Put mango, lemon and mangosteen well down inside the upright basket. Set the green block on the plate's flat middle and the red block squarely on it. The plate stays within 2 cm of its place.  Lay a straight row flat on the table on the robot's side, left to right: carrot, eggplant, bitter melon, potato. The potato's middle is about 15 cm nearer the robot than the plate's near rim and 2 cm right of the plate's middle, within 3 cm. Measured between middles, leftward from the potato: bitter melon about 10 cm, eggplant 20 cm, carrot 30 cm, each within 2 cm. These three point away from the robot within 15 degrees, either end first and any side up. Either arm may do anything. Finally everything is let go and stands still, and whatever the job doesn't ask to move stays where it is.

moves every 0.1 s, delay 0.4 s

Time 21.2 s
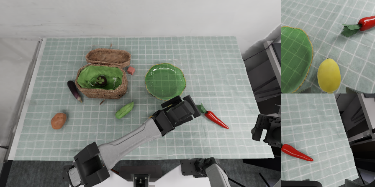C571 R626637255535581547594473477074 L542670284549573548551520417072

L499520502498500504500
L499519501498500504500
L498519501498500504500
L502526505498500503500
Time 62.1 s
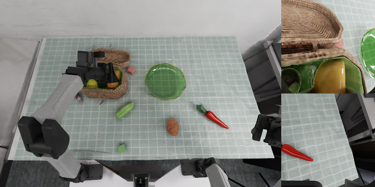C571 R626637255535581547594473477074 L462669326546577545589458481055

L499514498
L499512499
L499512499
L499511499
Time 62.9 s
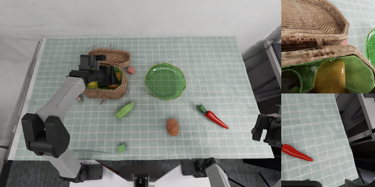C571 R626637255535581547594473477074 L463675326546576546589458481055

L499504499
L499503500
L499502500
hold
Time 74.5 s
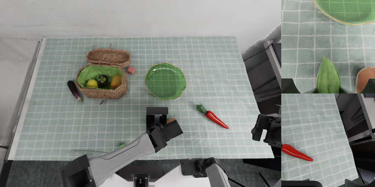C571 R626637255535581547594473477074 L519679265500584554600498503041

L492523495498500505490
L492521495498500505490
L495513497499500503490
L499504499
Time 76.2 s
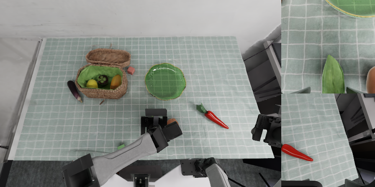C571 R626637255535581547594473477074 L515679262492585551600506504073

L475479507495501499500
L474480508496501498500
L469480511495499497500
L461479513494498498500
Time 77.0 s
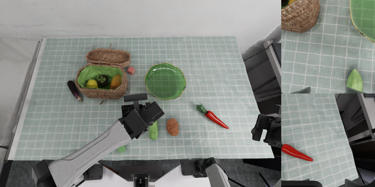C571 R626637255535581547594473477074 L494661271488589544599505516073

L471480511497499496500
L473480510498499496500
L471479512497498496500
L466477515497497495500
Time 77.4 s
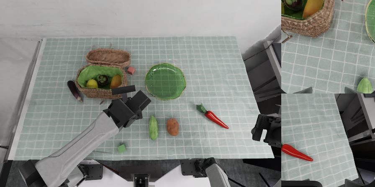C571 R626637255535581547594473477074 L484658276486591539597506522067

L474477515500498495500
L476477515500499494493
L473479515499498494493
L466479518498497494500
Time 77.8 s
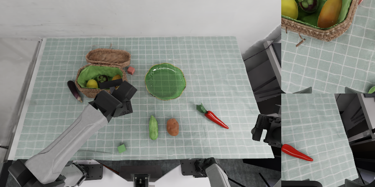C571 R626637255535581547594473477074 L473657280483593533596508528067

L474482515500498495500
L475484515500499495500
L473485516499499495500
L466484519498497494500
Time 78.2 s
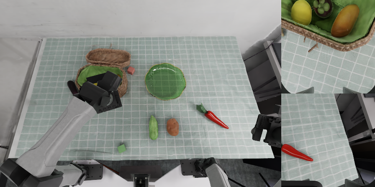C571 R626637255535581547594473477074 L463655285483595528594507535060

L473488516499498495500
L475490516499499495500
L473490517499499495500
L467489521500499494500
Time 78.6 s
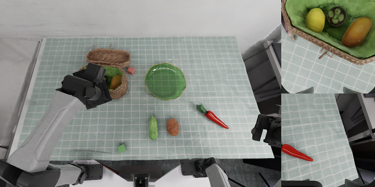C571 R626637255535581547594473477074 L452653289484595525591504541061

L473489516500499495500
L473489515501500495500
L472489517501500494500
L467489521501500494500
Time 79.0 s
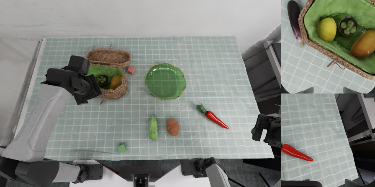C571 R626637255535581547594473477074 L442652294486597522589503546061

L473491517501500495500
L473491516502501495500
L471490517503501495500
L466489522504501494500
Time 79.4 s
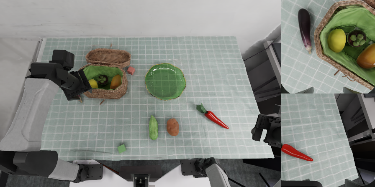C571 R626637255535581547594473477074 L431651299488597520586500551061

L472491516503501496500
L472494516503502496500
L470495517504503495500
L466495522505503495500
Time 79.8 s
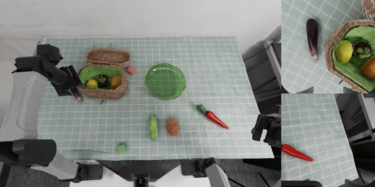C571 R626637255535581547594473477074 L421650304490597520584497554061

L472495515504502496500
L473500515504503496500
L473503517504504496500
L469507522505504495500
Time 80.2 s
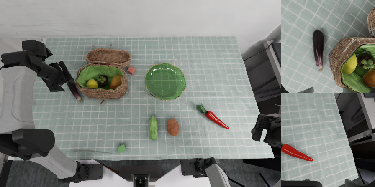C571 R626637255535581547594473477074 L411650310493597522583493556061

L475506515503503496500
L483513511502503497500
L491516509501503497500
L494518511501503497500
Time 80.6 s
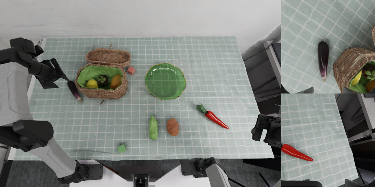C571 R626637255535581547594473477074 L401653315496597524582490556061

L495521508499503497500
L496516506500503498500
L497511505501503498500
L499509502501502498500
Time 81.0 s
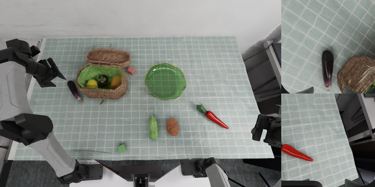C571 R626637255535581547594473477074 L395658319497597525582488556061

L500510501
L501510499
L500506501
L500505500
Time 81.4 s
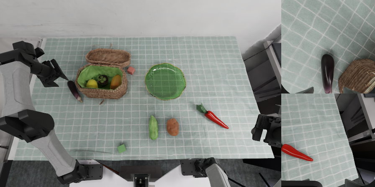C571 R626637255535581547594473477074 L394664321499597524582487556061

L499504501
L500502500
L499497500
L499495500
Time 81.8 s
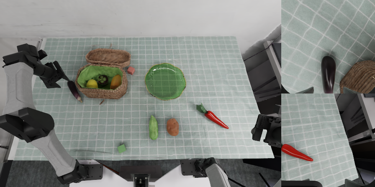C571 R626637255535581547594473477074 L394668321499597523582488556061

L499495500
L500495500
L500495500
L499494500
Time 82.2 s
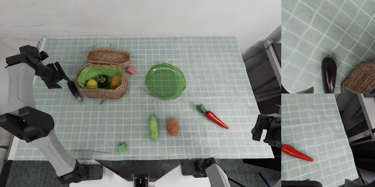C571 R626637255535581547594473477074 L394670321499597522582488556061

L499494500
L500494501
L499494500
L499494500
L499494500
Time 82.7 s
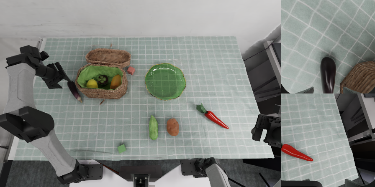C571 R626637255535581547594473477074 L395671321501597523582487555061

L499495500
L499495500
L499497500
hold
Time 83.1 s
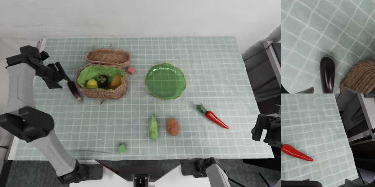C571 R626637255535581547594473477074 L395671321501597523583486554061

hold
hold
hold
L499513502500500500510
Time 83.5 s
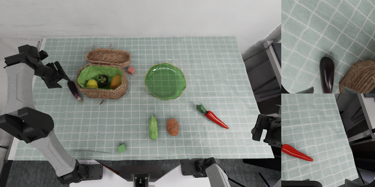C571 R626637255535581547594473477074 L395669322501597524583486554061

L499525505500499500510
L501533504
L503536503
L503532503
L504529502497499499500
L504524501496499499500
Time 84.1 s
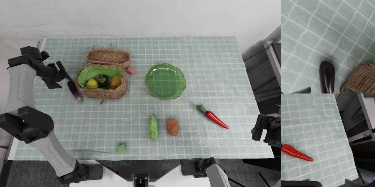C571 R626637255535581547594473477074 L394673323500596526583485554071

L504521498495499499500
L504519498495498499500
L503519498495498499500
L503519498495498499500
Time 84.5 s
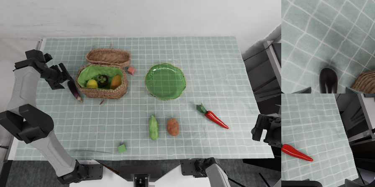C571 R626637255535581547594473477074 L394679325499596528583485553070

L503519498495498499500
L503518498495499499500
L503513498497499499500
L502506500499500500460
L502500501500500500460
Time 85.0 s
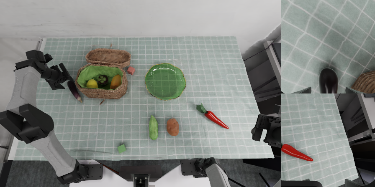C571 R626637255535581547594473477074 L394680325500596528583485554070

L501499501500501500460
L501499501500501500462
L500499501501500500464
L500499501501500500464
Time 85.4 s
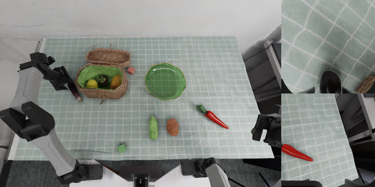C571 R626637255535581547594473477074 L394684324501597524582485556047

L500499501500500500464
L498484505504500501490
L495470510507500502490
L505455504504500501490
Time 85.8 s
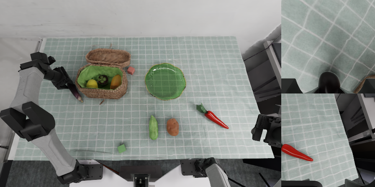C571 R626637255535581547594473477074 L395684324501597524582485556037

L514443497500500500490
L513455498
L507472506504500501490
L501487503503499501490
L498490501
L498490501
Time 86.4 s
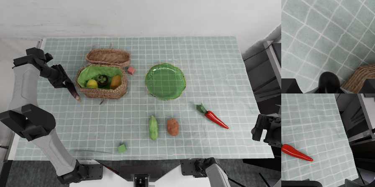C571 R626637255535581547594473477074 L397674323502598522582486556037

L498490501
L498490501
L498490501
L498490501
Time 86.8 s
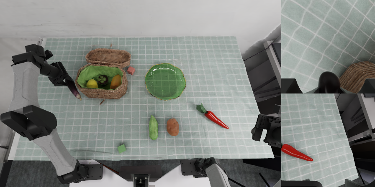C571 R626637255535581547594473477074 L399672324501597523582486555037

L498491501
L498491501
L499492501
L500493500
L500496500
hold
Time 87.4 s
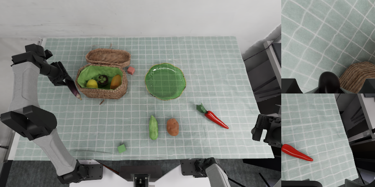C571 R626637255535581547594473477074 L399671324501597523582486555037

L500502499
L500503499
L500503499
L500503499
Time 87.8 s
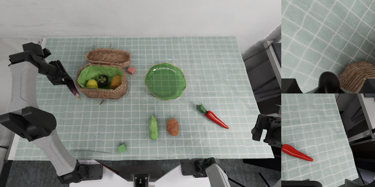C571 R626637255535581547594473477074 L399669324501597525582485555037

L500503499
L500503499
L501503499
L501503499
L500503499
L500488500502500500490
L500474500505500501490
L504453500509500502490
L506433501513501503490
L517426495512501503490
L528430490510502502490
L538453486506503501490
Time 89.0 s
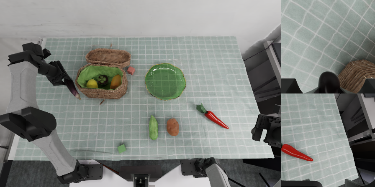C571 R626637255535581547594473477074 L399667323501597524582485555037

L542474486503504500490
L541488482500504499490
L539499481498503499490
L538505481498503499490
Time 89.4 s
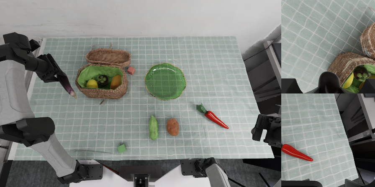C571 R626637255535581547594473477074 L404646320499594533583483553037

L539506480498504499490
L527504486
L527504486498503500490
L529507485497503500490
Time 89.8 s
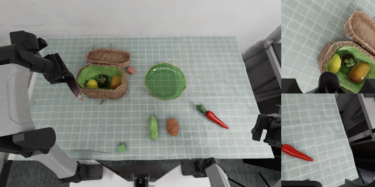C571 R626637255535581547594473477074 L418640314501594534586481548037

L536509481496505500490
L528507487498503500490
L527508487498503500490
L528510485498504500490
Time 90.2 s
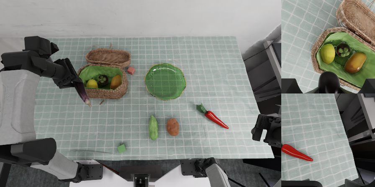C571 R626637255535581547594473477074 L428641309503595532588482544037

L535513481497506500490
L527510486498504500490
L526511486498504500490
L527514485498505501490
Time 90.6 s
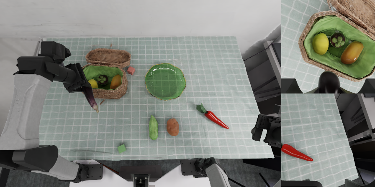C571 R626637255535581547594473477074 L438644303505596529590483540037

L534517481498506501490
L526513486498505500490
L524514486499504500490
L526517485500505500490
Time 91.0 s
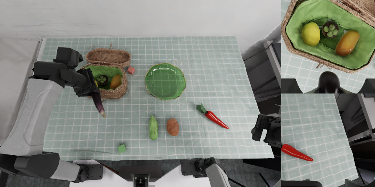C571 R626637255535581547594473477074 L447647298507596526593484534037

L532520480499507501490
L525515484498505500490
L524516485499505500490
L526519485500505500490
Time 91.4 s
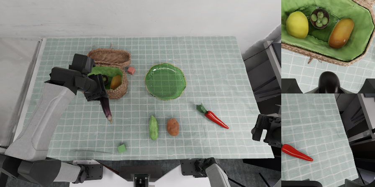C571 R626637255535581547594473477074 L456651294508597524595485528037

L531523481499507500490
L524518484498505500490
L522518485498504500490
L524522485499505500490
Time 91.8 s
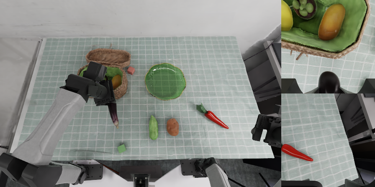C571 R626637255535581547594473477074 L465656289510597523597485521037

L530527480499507501490
L522521483498505501490
L520523485498504501490
L521529486499504501490
